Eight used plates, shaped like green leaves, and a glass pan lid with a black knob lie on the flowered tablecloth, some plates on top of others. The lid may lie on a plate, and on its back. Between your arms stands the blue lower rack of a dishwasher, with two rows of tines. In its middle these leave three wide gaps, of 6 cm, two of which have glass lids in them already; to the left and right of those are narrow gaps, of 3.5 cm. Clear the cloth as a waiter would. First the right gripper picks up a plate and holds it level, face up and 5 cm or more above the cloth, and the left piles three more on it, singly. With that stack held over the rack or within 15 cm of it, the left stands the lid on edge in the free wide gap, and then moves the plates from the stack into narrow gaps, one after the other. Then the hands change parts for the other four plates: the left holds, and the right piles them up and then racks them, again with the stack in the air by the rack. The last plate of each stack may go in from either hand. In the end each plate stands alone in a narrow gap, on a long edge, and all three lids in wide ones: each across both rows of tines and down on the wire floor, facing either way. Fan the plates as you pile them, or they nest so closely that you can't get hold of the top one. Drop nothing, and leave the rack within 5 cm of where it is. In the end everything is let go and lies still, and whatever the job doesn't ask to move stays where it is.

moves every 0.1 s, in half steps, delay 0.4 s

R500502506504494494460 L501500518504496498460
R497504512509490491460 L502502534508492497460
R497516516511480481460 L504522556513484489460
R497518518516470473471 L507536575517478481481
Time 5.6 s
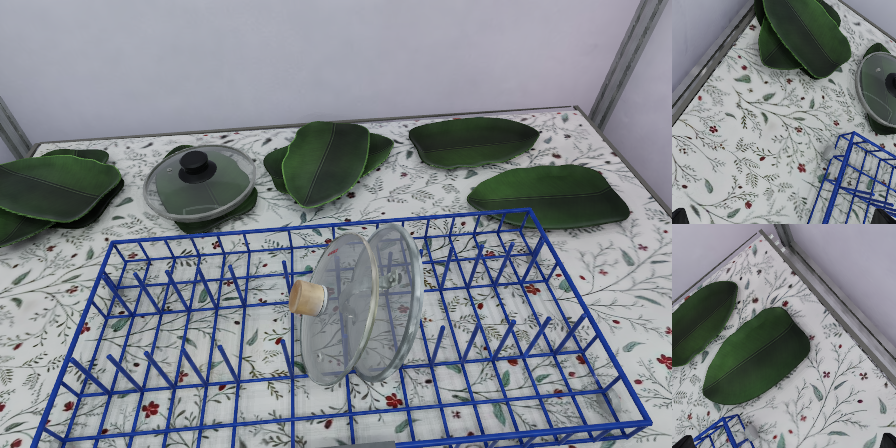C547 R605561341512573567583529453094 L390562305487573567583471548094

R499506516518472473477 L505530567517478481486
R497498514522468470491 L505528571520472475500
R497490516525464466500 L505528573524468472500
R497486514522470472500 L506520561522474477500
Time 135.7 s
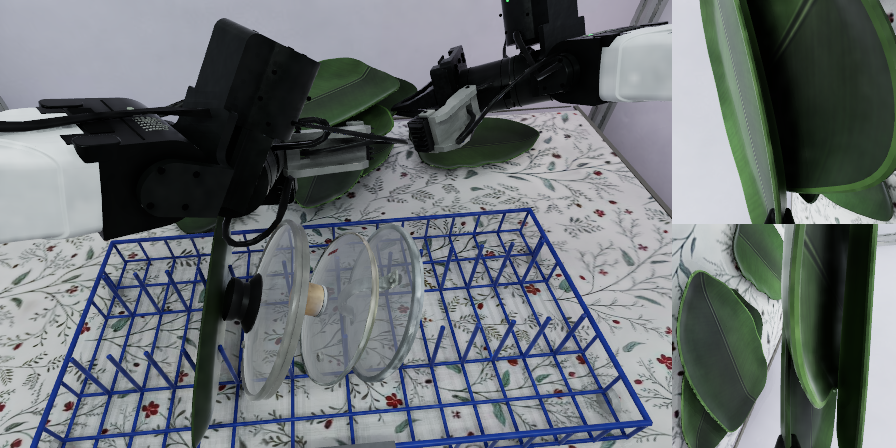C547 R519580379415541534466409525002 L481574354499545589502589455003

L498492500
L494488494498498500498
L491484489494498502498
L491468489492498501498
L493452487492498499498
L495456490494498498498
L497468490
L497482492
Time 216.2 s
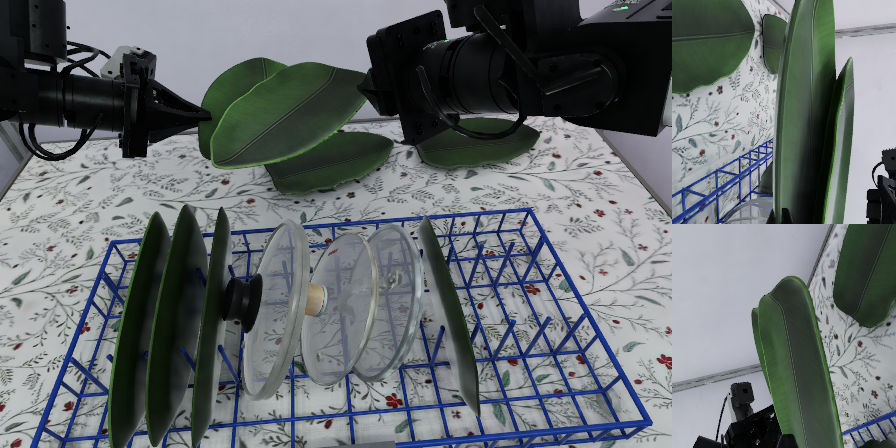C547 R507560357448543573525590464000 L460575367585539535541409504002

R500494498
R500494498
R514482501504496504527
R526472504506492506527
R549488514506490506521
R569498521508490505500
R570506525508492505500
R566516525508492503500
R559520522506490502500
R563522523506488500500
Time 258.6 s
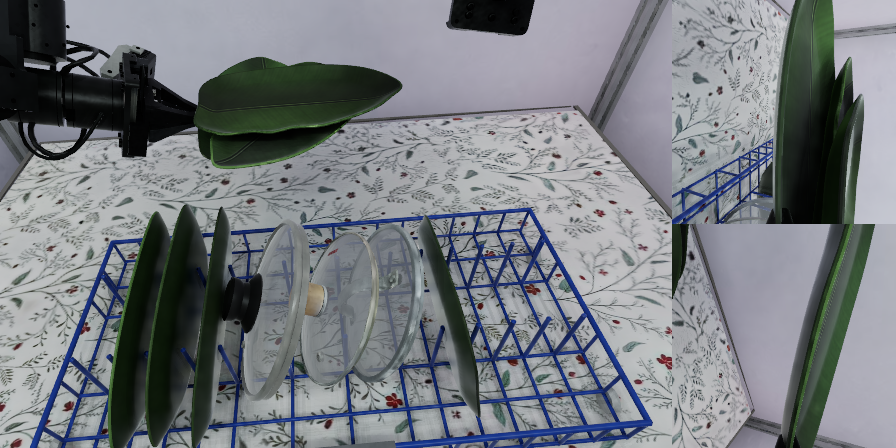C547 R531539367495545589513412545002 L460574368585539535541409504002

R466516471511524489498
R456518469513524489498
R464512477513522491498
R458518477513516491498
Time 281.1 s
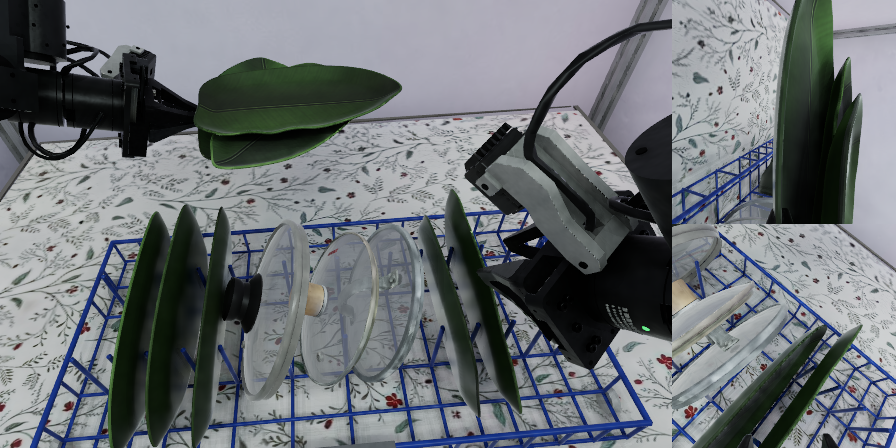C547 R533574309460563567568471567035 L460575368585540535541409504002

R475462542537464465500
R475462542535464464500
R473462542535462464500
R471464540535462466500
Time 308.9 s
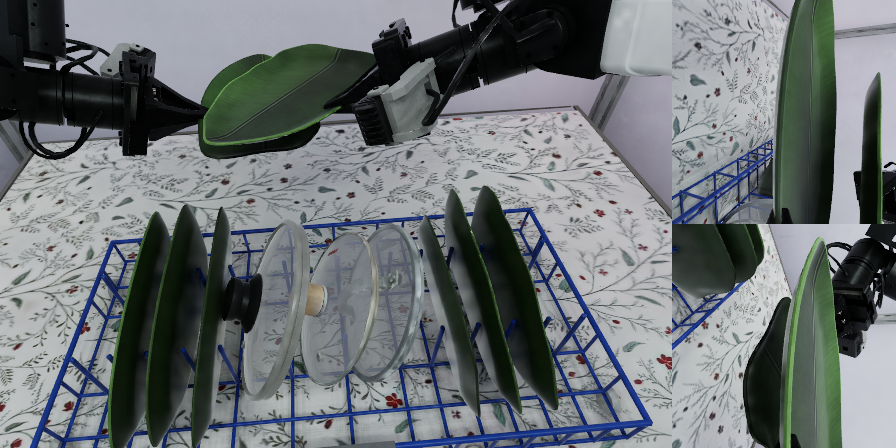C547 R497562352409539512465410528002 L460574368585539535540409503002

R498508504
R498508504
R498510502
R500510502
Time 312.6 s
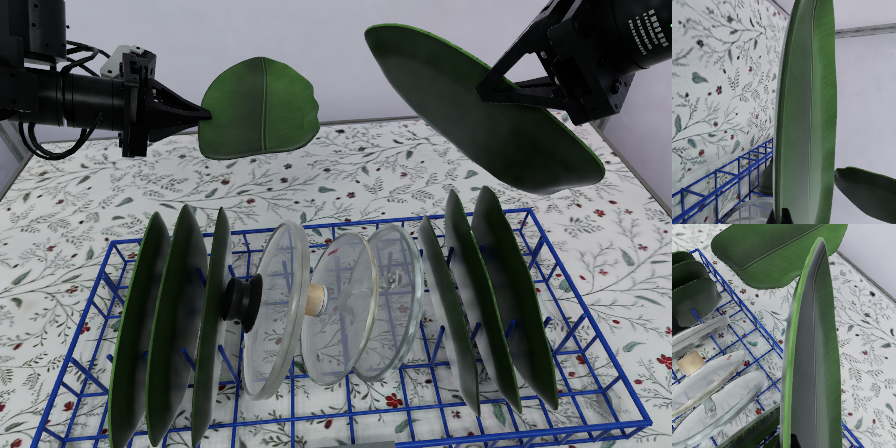C547 R531548331442567546558495581002 L460574368585539535541409504002

R562526474450554494498
R564530477450554494498
R564532477450554494498
R564532477450552494498
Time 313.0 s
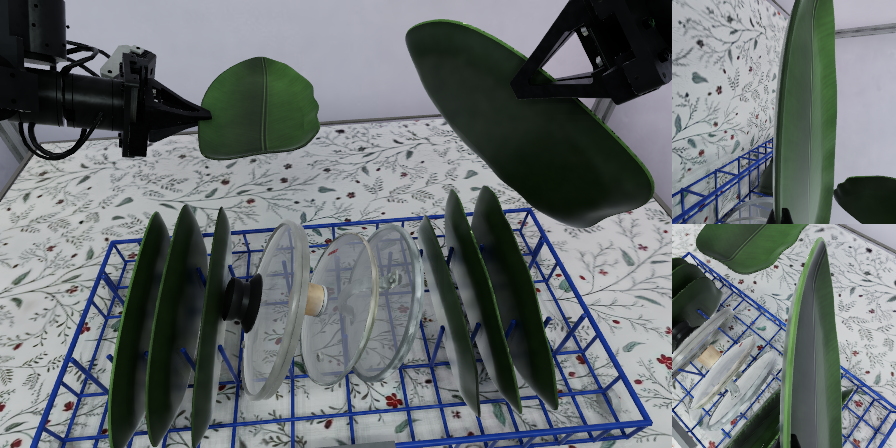C547 R536545326448573543572511568002 L460574368585539535541409504002

R562532476452552497498
R559538482452552497498
R555544484452550499498
R544558495454550501498
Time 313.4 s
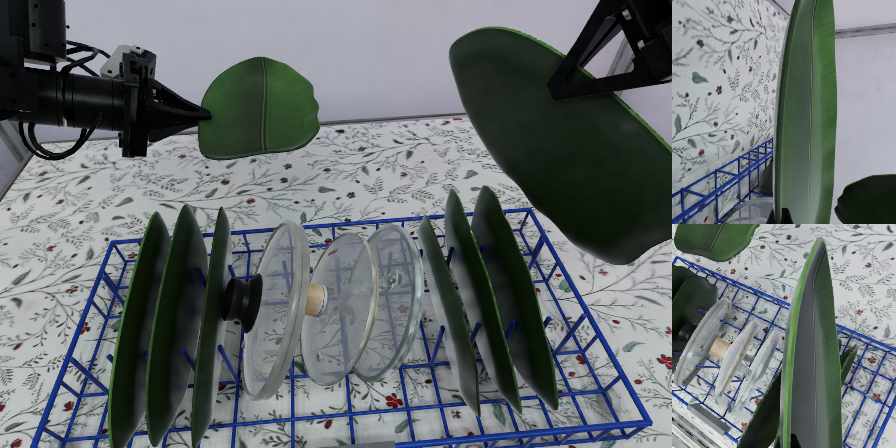C547 R542544323454580538584526547002 L460574368585539535541409504002

R534566506456548501498
R524560506464536499498
R518570503466526494498
R514574501471518492498
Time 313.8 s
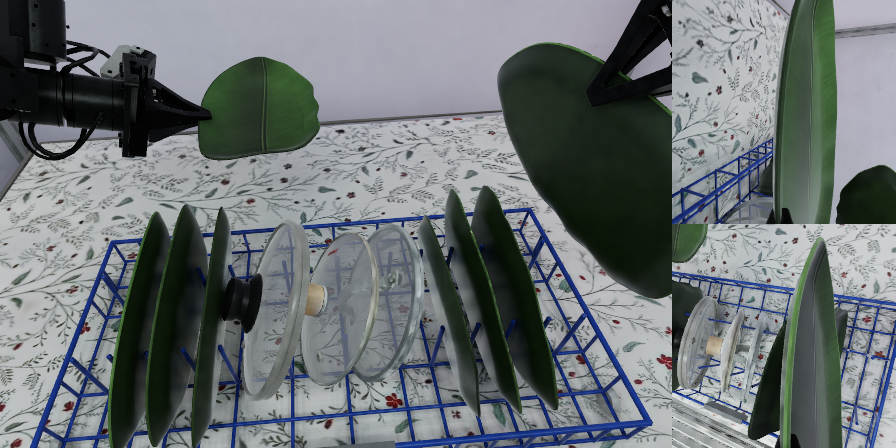C547 R548545322459585534590534526002 L460574368585539535541409504002

R514574499475516490498
R514570501477514490498
R514562503481512491498
R514558505483512491498
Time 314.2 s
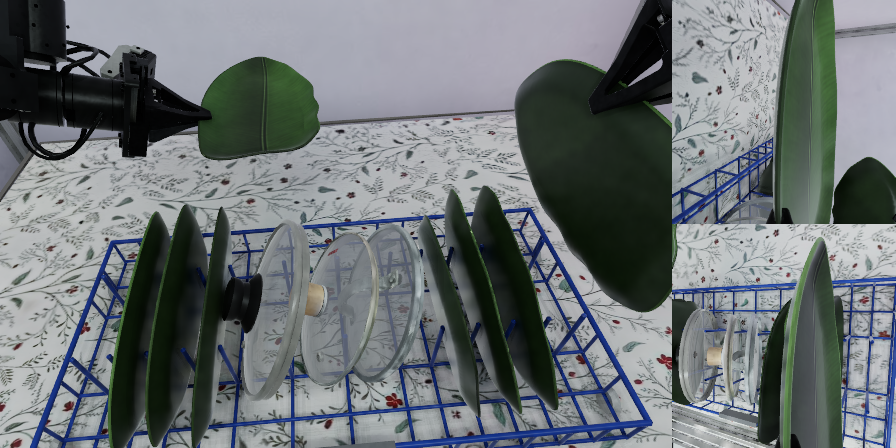C547 R550548323460586530592539510002 L460574368585539535541409504002

R514558503483510491498
R514560503481510491498
R516558501481510491498
R516554499483510489498
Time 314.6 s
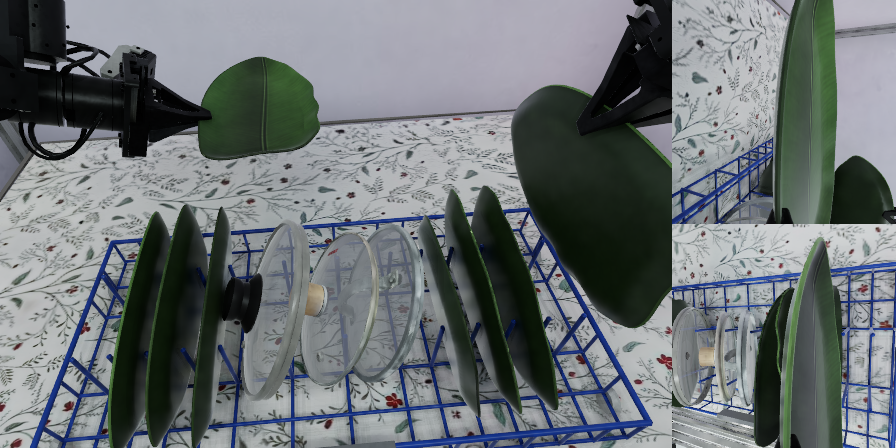C547 R549553324461588527592539505002 L460574368585539535541409504002

R516548495483510489498
R516542495485508489498
R517542493485508489498
R517542493485508489498
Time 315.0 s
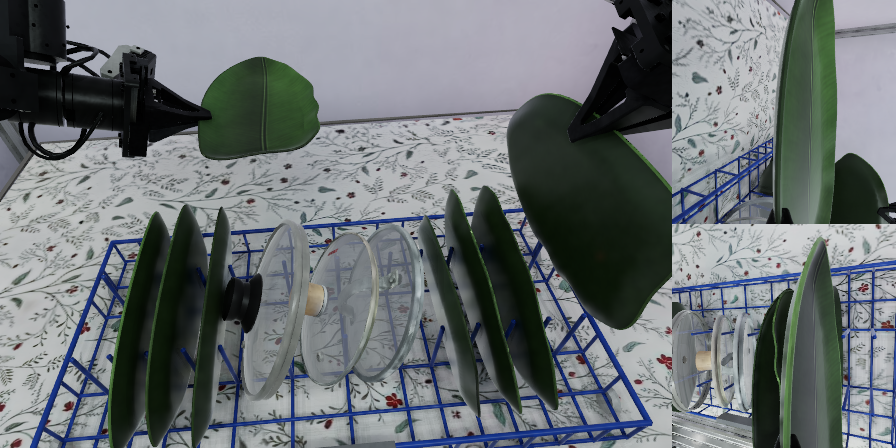C547 R549556325461588526592539503002 L460574368585539535541409504002

R517540493485508489498
R517536493487506489498
R516528495491506491498
R515516493494504494498
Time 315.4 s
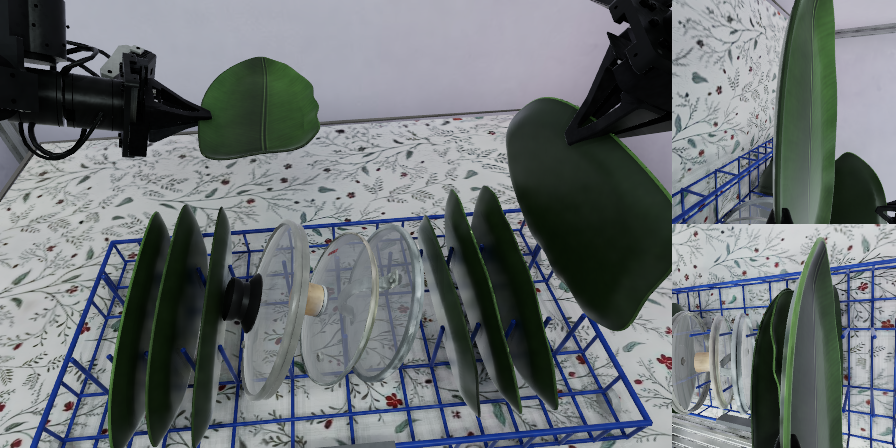C547 R549556325462589526592539502002 L460574368585539535541409504002

R513506493
R508498495
R504494496
R502494496
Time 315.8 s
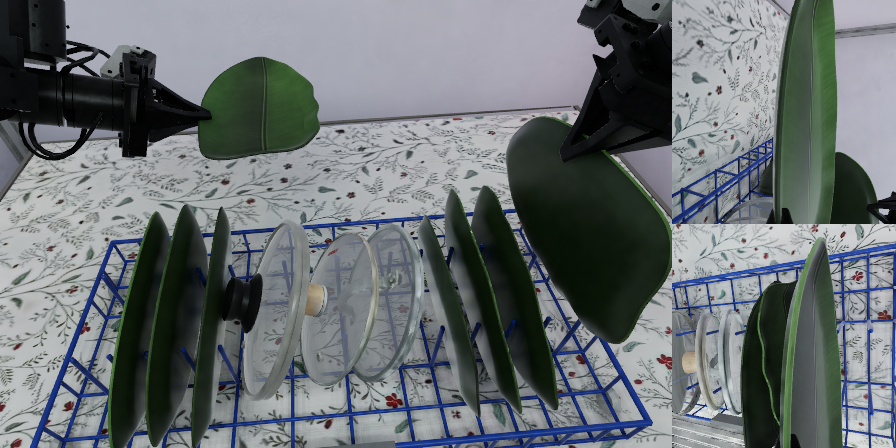C547 R550561325465591521593537498002 L460574368585539535541409504002

R500494498
R500494498
R500494498
R500494500
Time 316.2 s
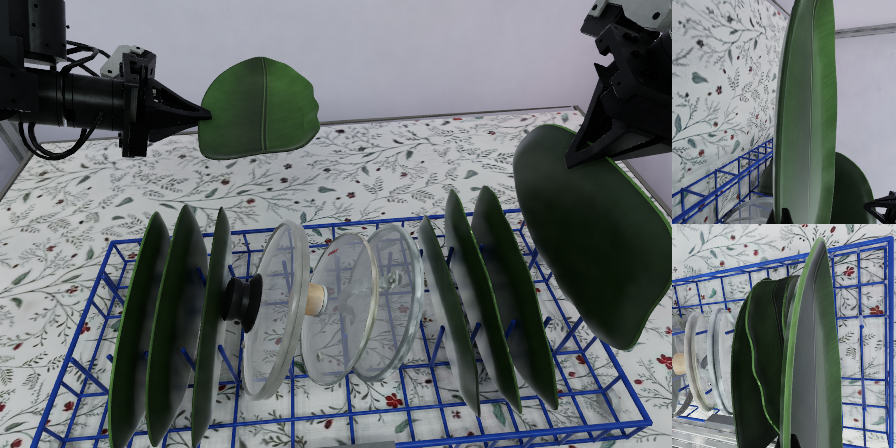C547 R551562325466592520594535497002 L460574368585539535541409504002

R500494500
R500494498
R500494500
R500494500
R498496500
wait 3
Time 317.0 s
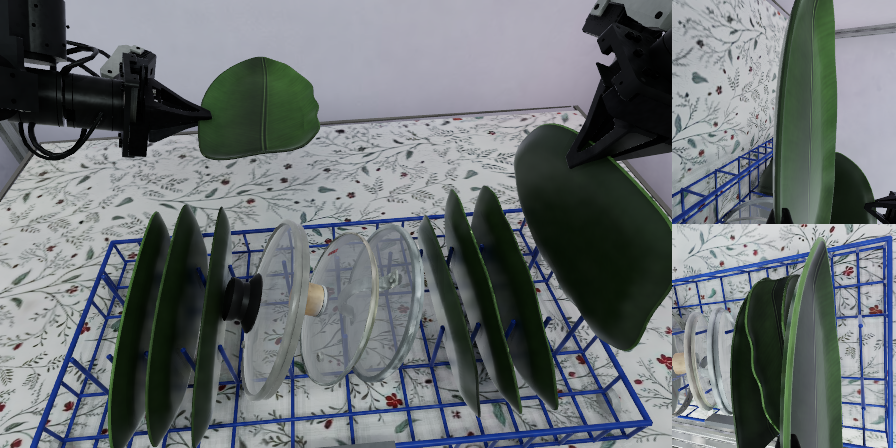C547 R551561324466592521594535497002 L460574368585539535541409504002

R502502500506500496498
R504504498511500493498
R502522500510498495498
R500536506512498497498
R493558512510498499498
R489570517508498501498
R488576521510496501498
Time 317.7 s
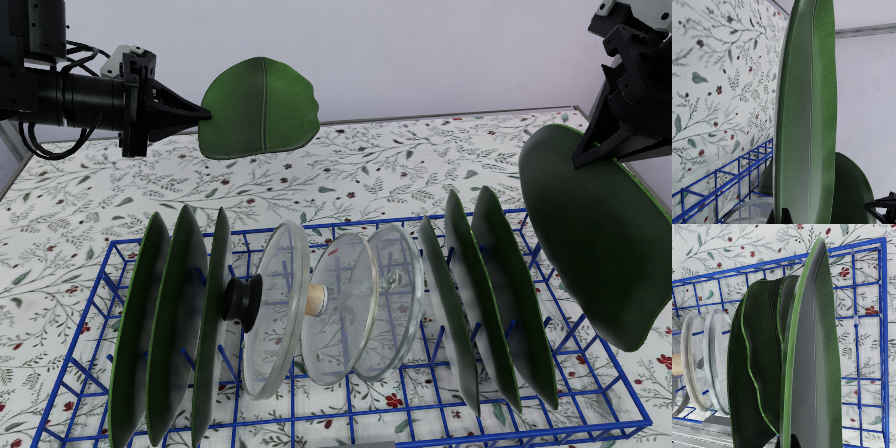C547 R552562324468592522594534497002 L460574368585539535541409504002

R488578521510496503498
R491572519510496503498
R493566518510496503498
R493554516508496503498
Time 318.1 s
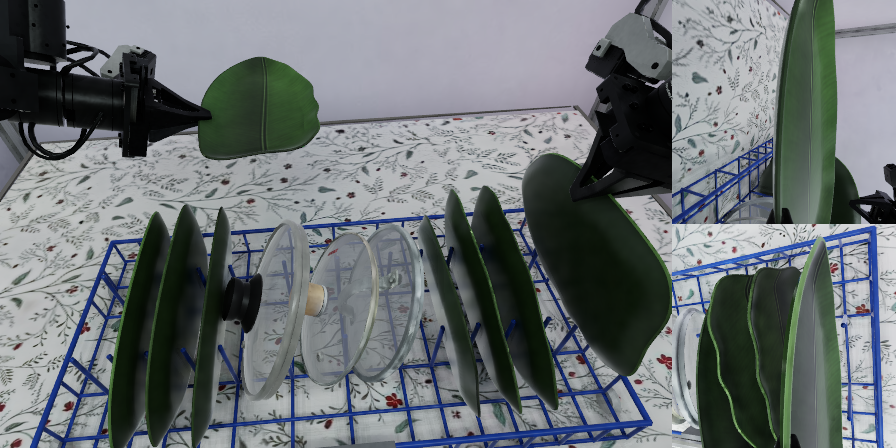C547 R554571323470593523595532496002 L460574368585539535541409504002

R493548512506496502498
R495532510504498502498
R496522506502498500498
R495512508
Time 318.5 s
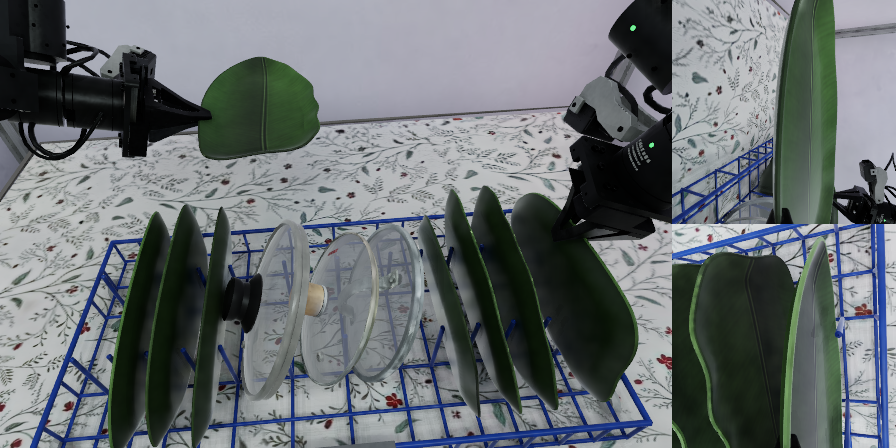C547 R554584322470593522595531496002 L460574368585539535541409504002

R496506506
R496506504
R496506504
R496506504500498500518
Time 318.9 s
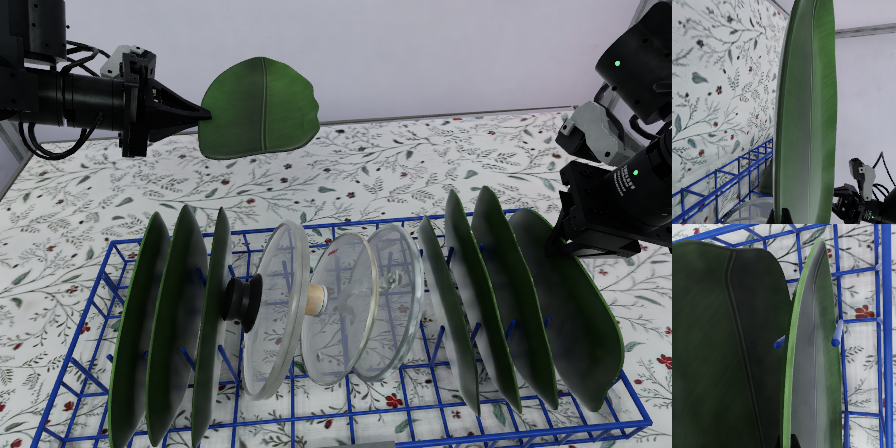C547 R554589322470593522595532496002 L460574368585539535541409504002

R496504504500498500518
R496502504500498500516
R498502500
R505488490494498498500
R509474481492496495500
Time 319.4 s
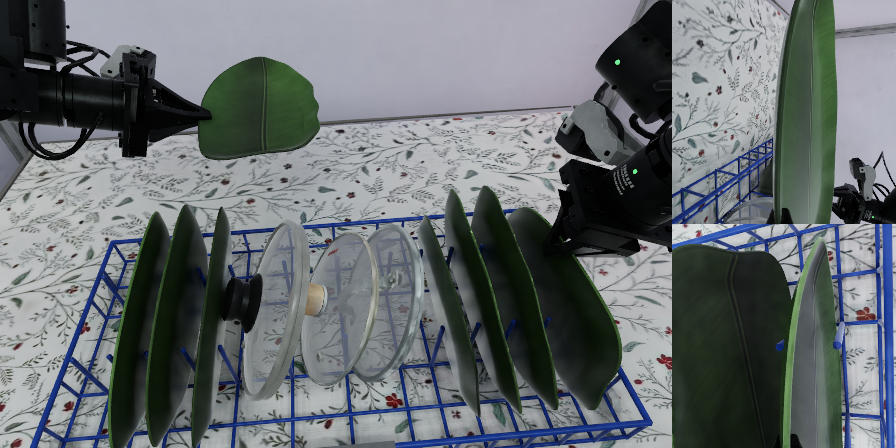C547 R554589323470593522595532497011 L460574368585539535541409504002

R518452471490494495500
R526430468490494495500
R546422467492494497500 L494492494
R563422466494494498500 L489484487504502502499
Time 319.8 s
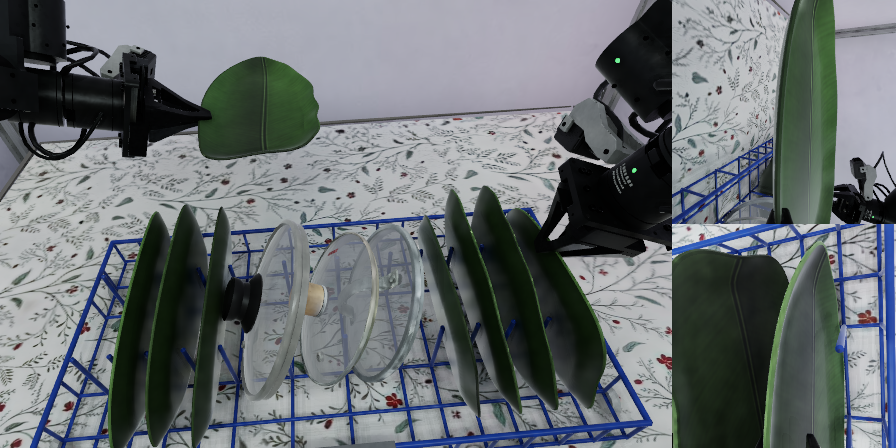C547 R554589323470593523595532497019 L460574368585539535541409504002

R565438465492494499500 L487480483
R567440467492494499500 L469462464509500511499
R568440471494494502500 L448442446513496519499
R558446480496496502500 L437422431516492529499
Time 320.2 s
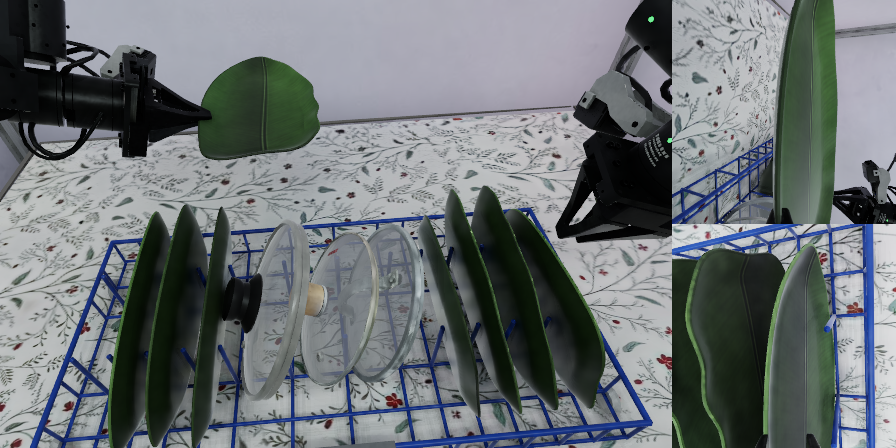C547 R558580321471593522595531498019 L460574368585539535541409504002

R543454487500498502500 L433412427520490535499
R523466488 L443430434515490537499
R509478489 L447450434511488541499
R503484490 L446464436507484545499
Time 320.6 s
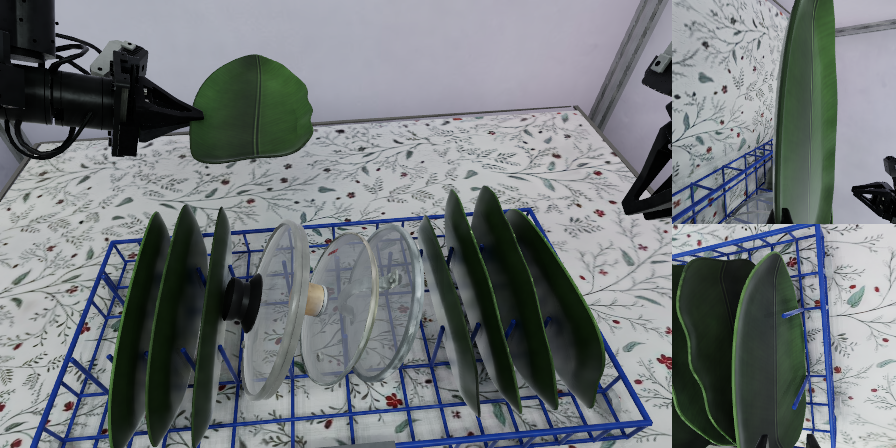C547 R569571320471593522595530497019 L456572365583542536545411500002

R499490490 L454470447503484538499
R497492492 L450454442507482539499
R497492492 L448442436511482541499
R496492494 L458452443508486535499
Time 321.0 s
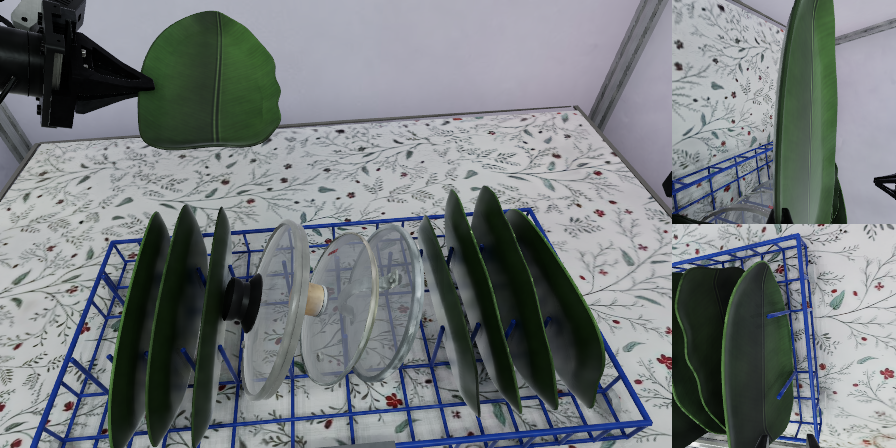C547 R574567320472593524595530497019 L448558356573551545560420492002

R496492494 L459450435507484539499
R498498496 L455452431505482540499
L460468439501484536499
R500504500 L455464431501482540499
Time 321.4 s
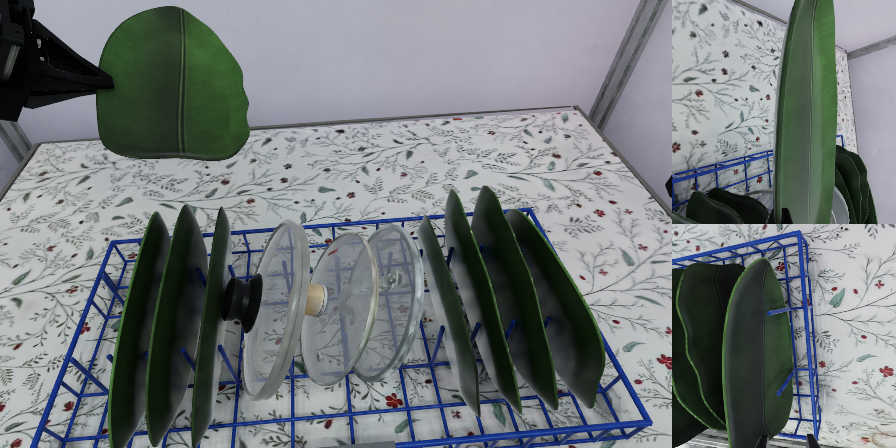C547 R574566319471593523595530498019 L442553351561559552572431494002

R500504502 L449462426503480542499
R500504504 L456472437501482538499
R500504504 L451468426501480540499
R500502504 L443466422501476544499
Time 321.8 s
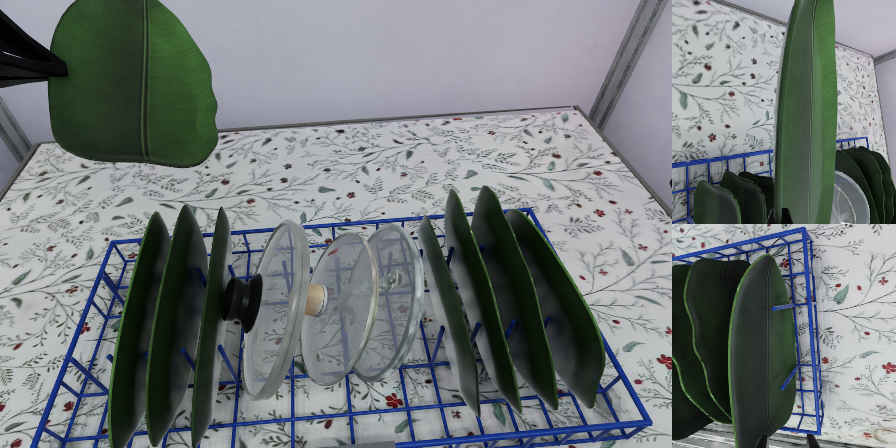C547 R574565318470593522595531498019 L437546343548566558582443496002

L450476436499478538499
L447478426499476540499
L441480422501474544499
L442492410498470550499
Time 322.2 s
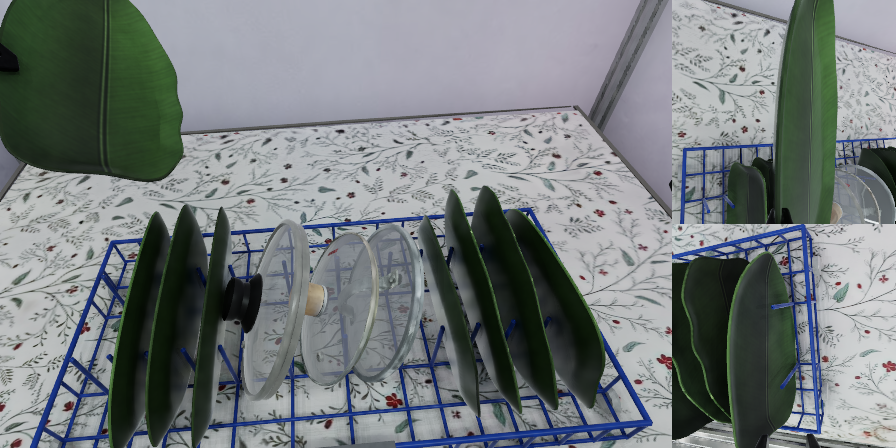C547 R574566318470593521595531498019 L432540335531572562591460502002

L445498402500468552499
L451514406500466550499
L454530414500464550499
L465562431494464550499
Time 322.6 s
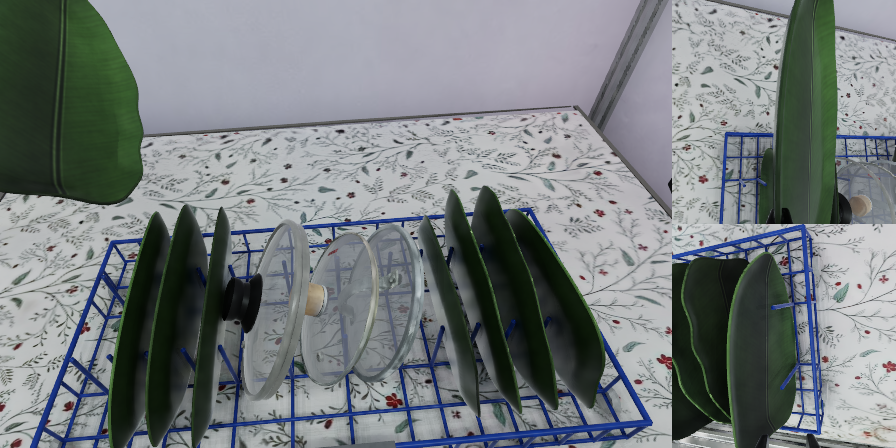C547 R574566318470593521595531498019 L430537326516575564596474506002

L474580446491466547499
L479580460491470543499
L472556476494474534499
L473548486496478530499
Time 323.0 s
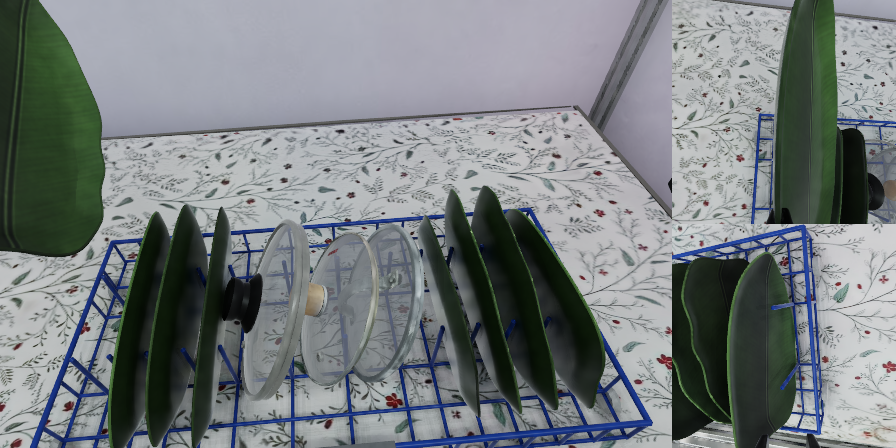C547 R574566318470593521595531498019 L430537313499576566599492511002

L475544490494482526499
L479548488494488528499
L483546489492490527499
L481542491494492528499
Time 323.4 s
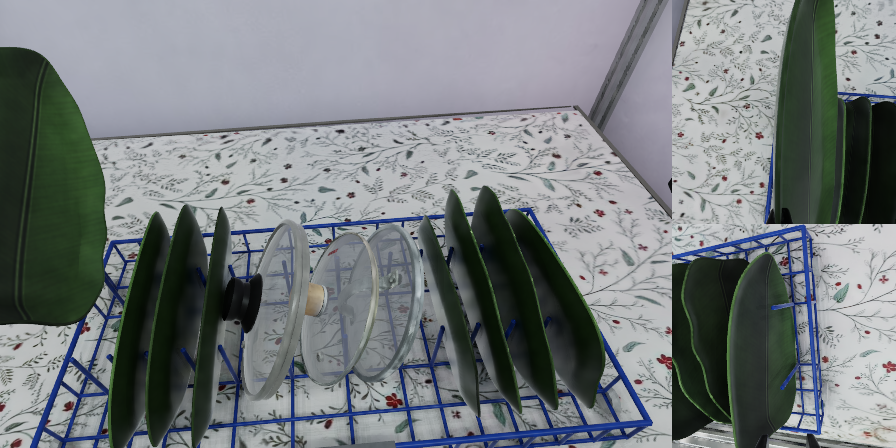C547 R574566318470593521595531498019 L432546307486578561598505517002

L478536492494492526499
L477534490496492526499
L476532492496492524499
L478532492496492524499
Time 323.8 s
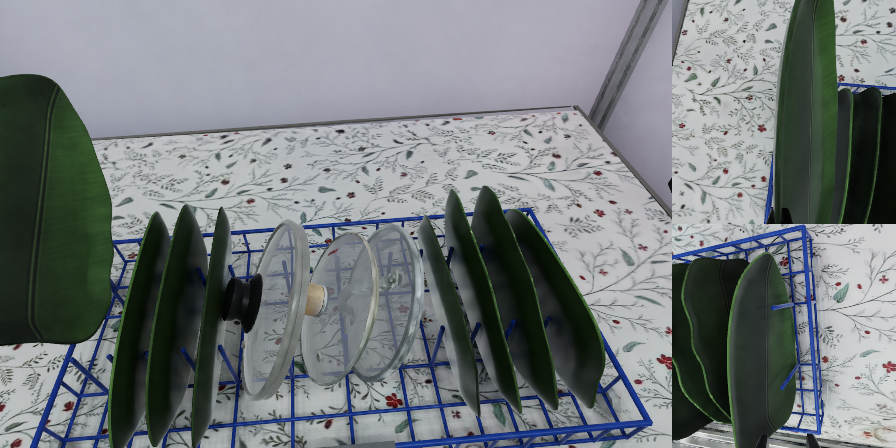C547 R574566318470593521595531498019 L433551306483580558598508518002

L478530494496492524499
L476524494498492524499
L474520494498492522499
L472516494500492522499
